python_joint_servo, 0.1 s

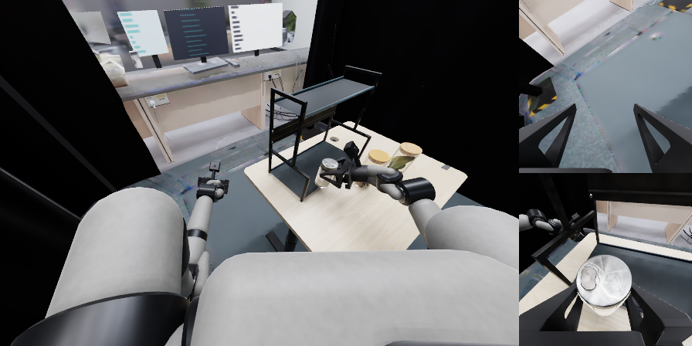R joints 22 40 21 -135 22 31 -58, 490 -180 104, 51 76 -39, 82 -57 -3, 57. L joints 5 14 1 -97 -1 40 0, 598 286 -77, 75 15 -65, 0 -98 -22, 89. Torso joints 440. Base. Camera 62 60 536, 70 1 -71, -1 -100 -2
right.servo_j([0.382, 0.695, 0.372, -2.359, 0.378, 0.537, -1.009])
right.gripper.move(0.057)
left.servo_j([0.082, 0.236, 0.015, -1.685, -0.015, 0.696, 0.001])
left.gripper.move(0.089)
torso.move(0.440)
base.move(0.000, 0.000, 0.000)

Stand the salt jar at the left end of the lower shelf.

right.servo_j([0.301, 0.694, 0.252, -2.326, 0.353, 0.548, -0.943])
right.gripper.move(0.017)
